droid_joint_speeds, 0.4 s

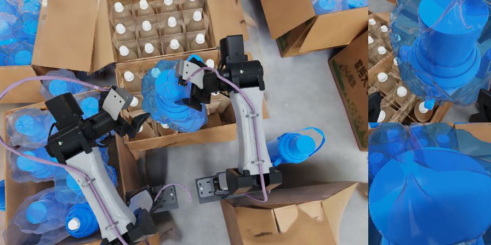R joints -4 93 104 -83 -53 -70, 325 -39 800, 24 79 -57, 96 -28 2, 89. L joints 19 78 89 -78 57 58, 292 101 807, 47 -72 -51, -81 -58 8, 89. Camera 83 -5 1397, 22 -4 -97, -18 -98 0

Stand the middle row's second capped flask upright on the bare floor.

[-0.81, -0.25, -0.40, 0.25, -0.26, 0.09, 0.46, 0.35, -0.45, -0.68, 0.49, -0.66, -0.69, 0.00]
